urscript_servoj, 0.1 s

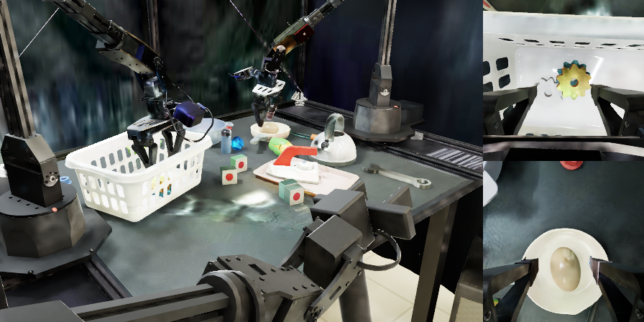R joints -40 0 40 -11 40 34, 229 -240 52, 19 5 -98, 39 -92 3, 56. L joints 20 -2 38 -7 51 91, 86 189 69, -7 -7 -99, -38 93 -4, 64. Camera -720 629 448, 71 -59 -38, -63 -77 0
servoj([-0.6928, 0.0047, 0.6930, -0.1928, 0.7019, 0.5900]) # right
rq_move(34) # right
servoj([0.3525, -0.0433, 0.6676, -0.1136, 0.8952, 1.5922]) # left
rq_move(2) # left

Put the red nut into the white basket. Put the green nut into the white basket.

servoj([-0.7837, 0.0360, 0.5988, -0.1517, 0.6148, 0.4891]) # right
rq_move(33) # right
servoj([0.4088, -0.0900, 0.4495, -0.0953, 1.1577, 1.6401]) # left
